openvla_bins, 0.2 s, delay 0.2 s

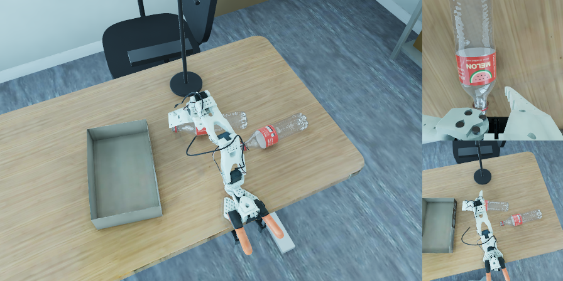R -37 -55 1149, -5 44 90, 11 89 -43, 99. Camera 1008, 0 -57 -82

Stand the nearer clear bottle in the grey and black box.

131 129 132 125 130 126 222
